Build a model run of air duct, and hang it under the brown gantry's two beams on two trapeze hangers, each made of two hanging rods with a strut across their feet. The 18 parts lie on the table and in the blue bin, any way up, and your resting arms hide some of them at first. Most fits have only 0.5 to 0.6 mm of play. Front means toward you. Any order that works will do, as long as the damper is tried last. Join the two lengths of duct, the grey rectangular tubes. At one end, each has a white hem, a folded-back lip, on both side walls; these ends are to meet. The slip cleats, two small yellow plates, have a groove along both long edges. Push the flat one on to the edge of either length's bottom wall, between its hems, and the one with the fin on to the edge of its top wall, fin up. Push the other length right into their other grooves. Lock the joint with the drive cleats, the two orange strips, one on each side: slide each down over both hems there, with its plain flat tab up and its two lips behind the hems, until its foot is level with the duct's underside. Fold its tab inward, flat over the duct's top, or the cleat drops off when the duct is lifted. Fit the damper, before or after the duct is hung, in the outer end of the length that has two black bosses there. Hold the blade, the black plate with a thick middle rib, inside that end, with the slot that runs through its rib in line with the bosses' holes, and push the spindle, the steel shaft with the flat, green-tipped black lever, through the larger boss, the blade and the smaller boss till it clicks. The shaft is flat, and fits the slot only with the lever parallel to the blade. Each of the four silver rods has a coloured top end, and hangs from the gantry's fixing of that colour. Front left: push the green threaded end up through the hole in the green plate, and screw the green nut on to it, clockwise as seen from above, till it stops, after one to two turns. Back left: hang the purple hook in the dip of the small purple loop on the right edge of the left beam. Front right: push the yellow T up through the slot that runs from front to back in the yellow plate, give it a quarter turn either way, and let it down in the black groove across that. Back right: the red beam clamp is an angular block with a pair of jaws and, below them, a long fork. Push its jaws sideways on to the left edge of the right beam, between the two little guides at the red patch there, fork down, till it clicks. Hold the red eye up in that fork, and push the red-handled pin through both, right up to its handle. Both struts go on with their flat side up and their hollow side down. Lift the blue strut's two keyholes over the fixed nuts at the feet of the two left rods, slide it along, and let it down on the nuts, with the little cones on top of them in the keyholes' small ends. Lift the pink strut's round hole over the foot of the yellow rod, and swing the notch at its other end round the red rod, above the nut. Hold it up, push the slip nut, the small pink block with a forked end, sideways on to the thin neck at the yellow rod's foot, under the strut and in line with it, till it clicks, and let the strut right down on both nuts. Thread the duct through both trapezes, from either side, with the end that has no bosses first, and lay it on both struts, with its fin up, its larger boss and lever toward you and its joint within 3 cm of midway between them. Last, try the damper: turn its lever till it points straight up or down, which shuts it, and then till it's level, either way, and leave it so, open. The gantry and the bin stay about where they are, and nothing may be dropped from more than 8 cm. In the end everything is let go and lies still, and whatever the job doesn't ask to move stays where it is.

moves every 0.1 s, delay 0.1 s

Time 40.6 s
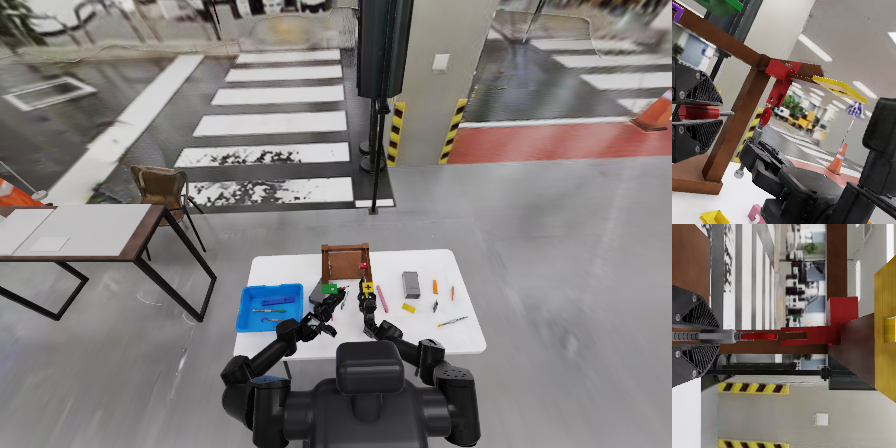C549 R529811422497500600600500503013e577766309 L503799402568497573530592476012e416759296

L508487519516506508490
L509488519516506509490
L511489518515506509490
L511489519516506508490
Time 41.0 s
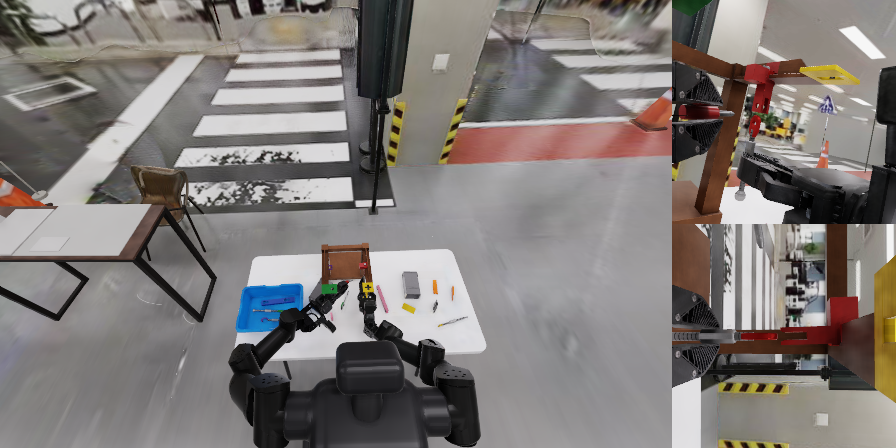C549 R529811422497500600600500503013e577766309 L507795409575491565516599495012e422757306

L513490518516506508490
L512492517513506508490
L508493512509504505490
L507494510507502503490
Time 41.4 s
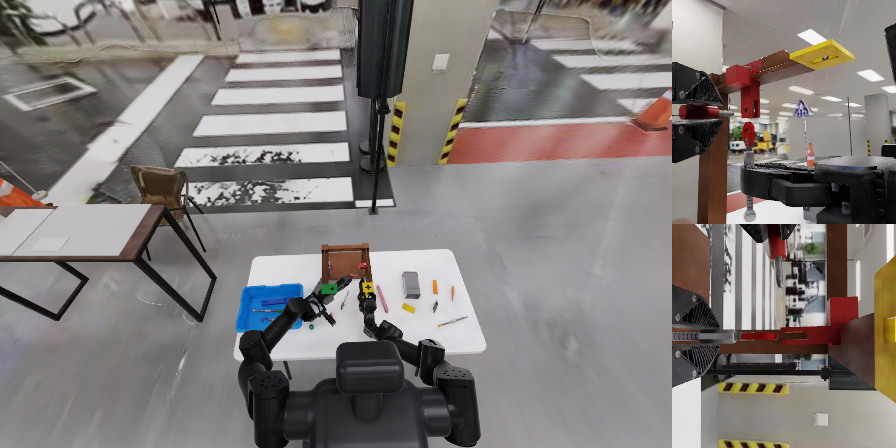C549 R529811422497500600600500503013e577766309 L511793414581488557507599511012e428755314

L508497508507502503490
L508496508506503503490
L505496508505502503490
L504496506505501503490
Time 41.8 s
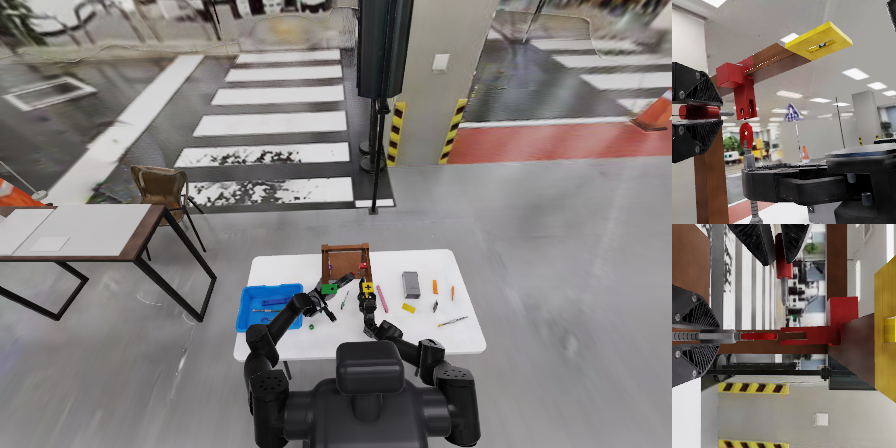C549 R529811422497500600600500503013e577766309 L514792416584487553503598520012e433753319

L506496505505501502490
L506496505504502502490
L505497505504502502490
L502497504
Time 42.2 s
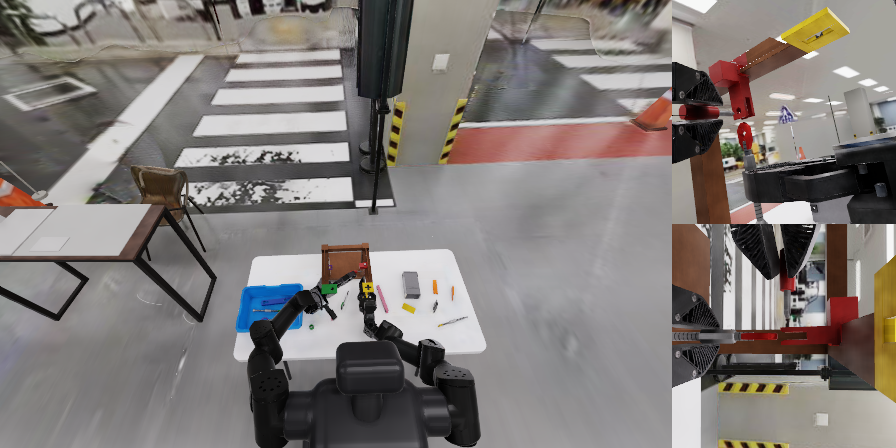C549 R529811422497500600600500503013e577766309 L516792418585487551500597525012e436752322

L501498502
L500497501
L501497501
L501497501
L501498500
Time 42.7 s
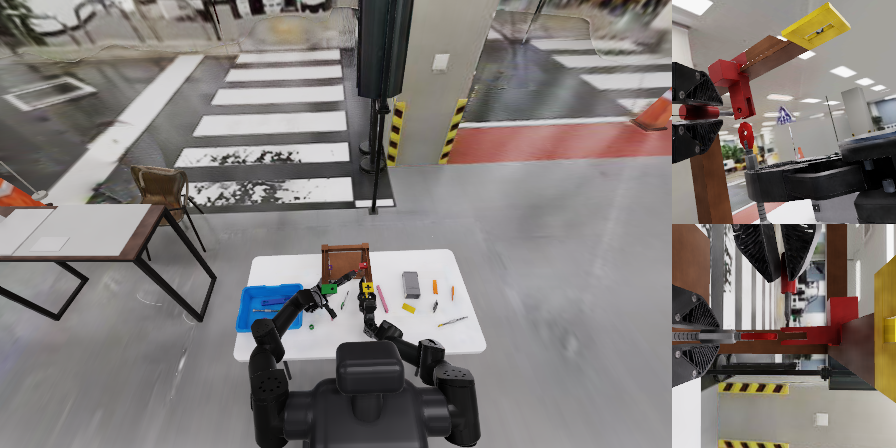C549 R529811422497500600600500503013e577766309 L517792419586487550499596527012e437751323

hold
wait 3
R501499499501500498490
R503498498502500497490
R504499499
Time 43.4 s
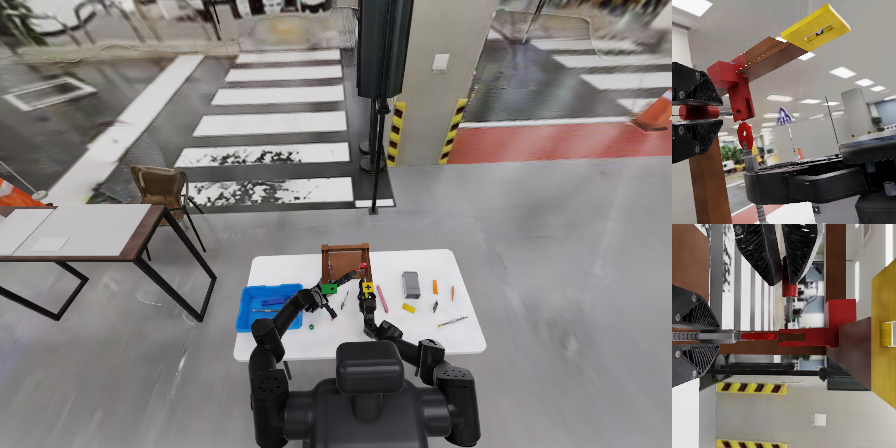C549 R529811422497499600600499503013e577766309 L517792418586487550499596527012e437751323

R503500500
hold
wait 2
R501498500
R500496500
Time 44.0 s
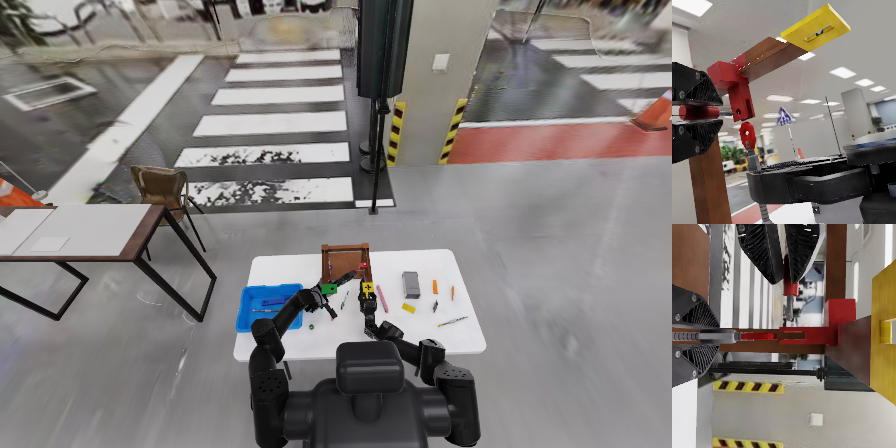C549 R529811421497499600600498503013e578766309 L517792418586487550499596527012e437751323

R500494500
R499492500
R499492500
R499492500
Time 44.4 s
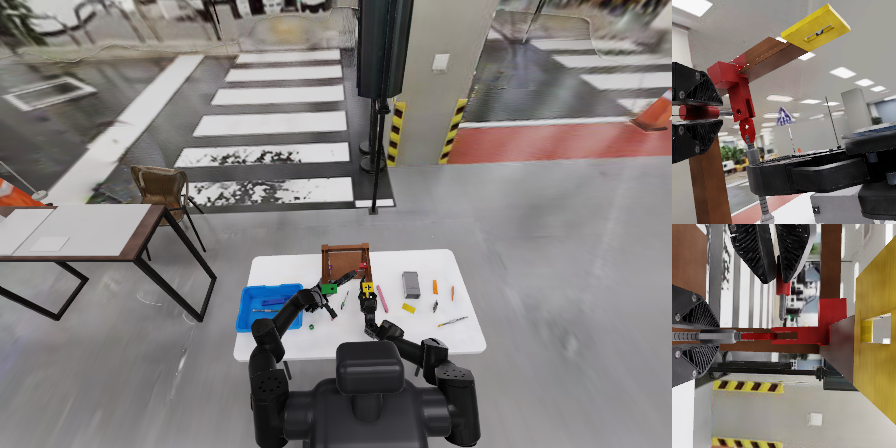C549 R529808421497499600600498503013e581766310 L517792418586487550499596527012e437751323

R500492500
R500492500
R500493501
R500494501
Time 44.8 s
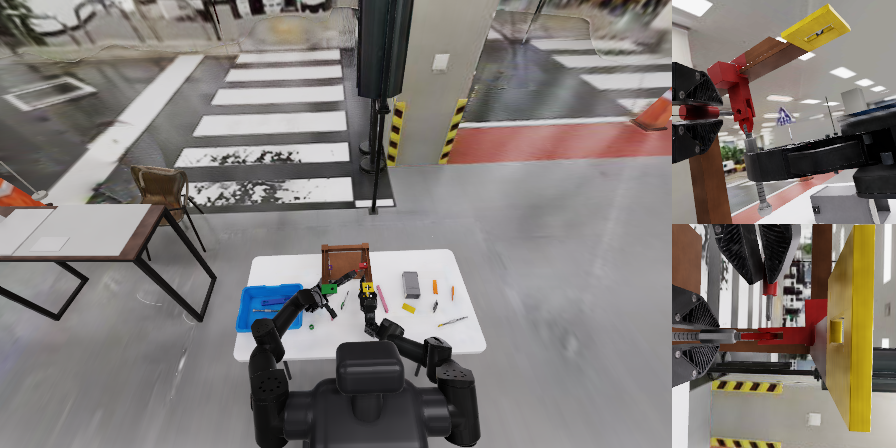C549 R529806421497499600600498503013e583765310 L517792418586487550499596527012e437751323

R500497500
hold
hold
hold
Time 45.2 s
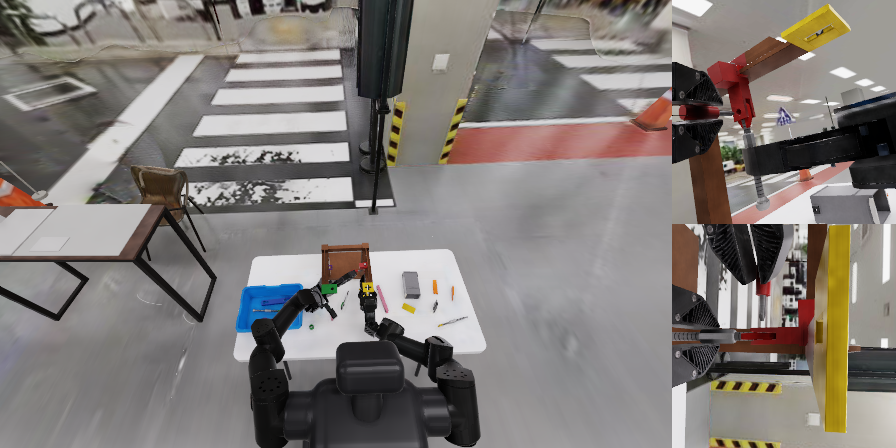C549 R529804421497498600600498503013e584765310 L517792418586487550499596527012e438751323

L501500500499500498490
L503500500499500496490
L506501500499500497490
L506500500499500497490
L505500500
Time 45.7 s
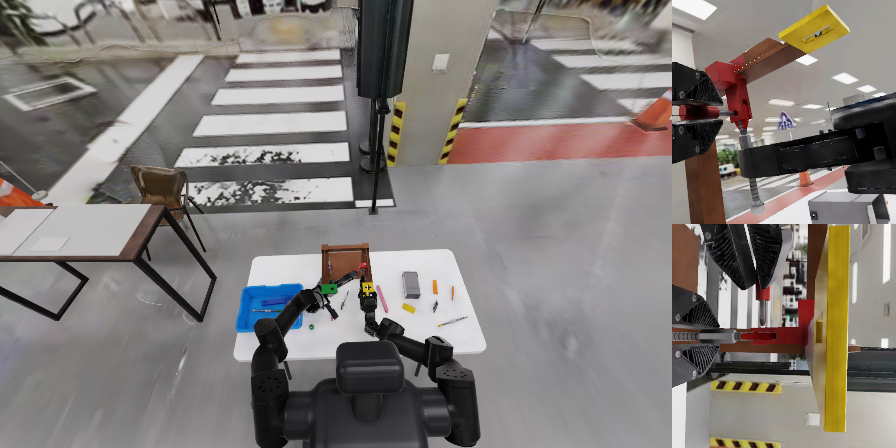C549 R529804421497498600600498503013e585765310 L518791418585483550503596526012e440752323

L506500500
L506500500
L507499500
L507499500
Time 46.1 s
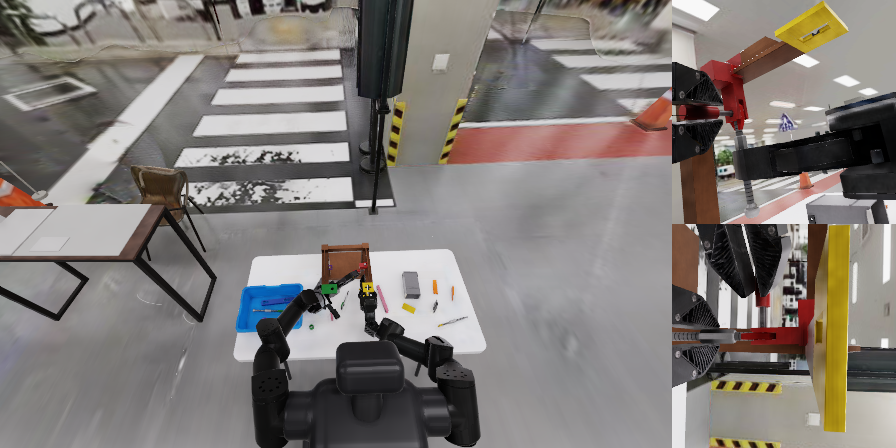C549 R529804421497498600600498503013e585765310 L520792418585483550504597526012e442752324

L507499500
L507499500
L507500500
L507500500
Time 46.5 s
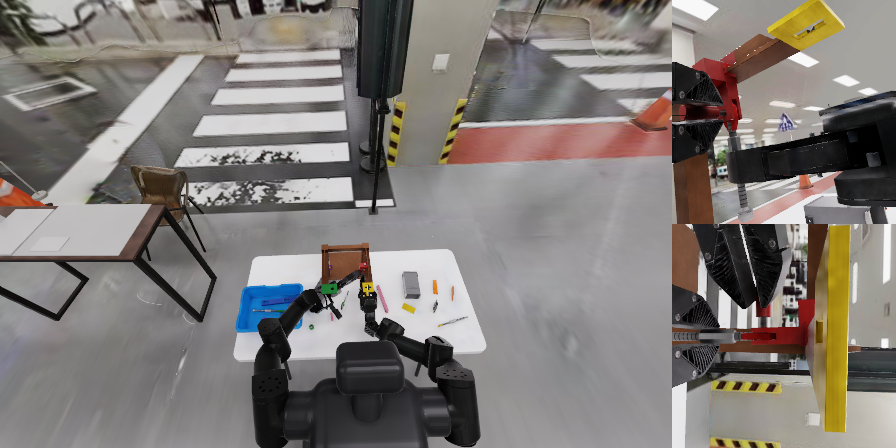C549 R529804421497499600600498503013e585765310 L522791418585483550504597526012e443752324

L507500500
L505500500
L505500500
L503500500
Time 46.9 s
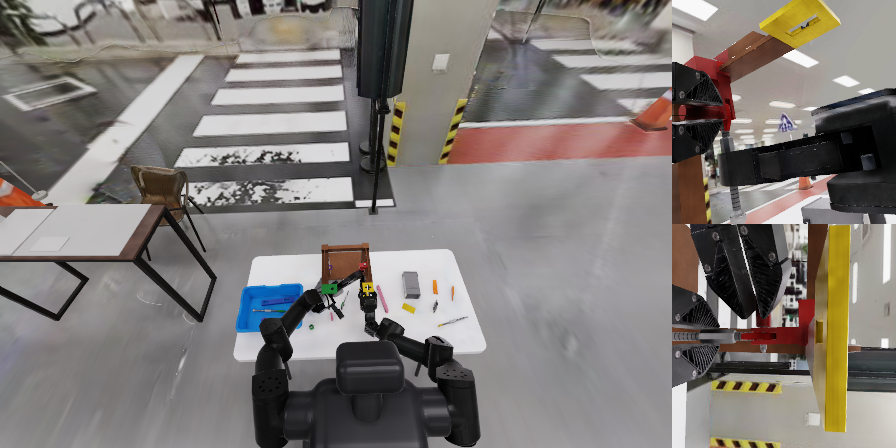C549 R529804421497499600600498503013e585765310 L524791418585483550504596526012e444752324

L502500500
hold
hold
hold
L500500500
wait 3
R500500500500500500514
R500500500500500500512
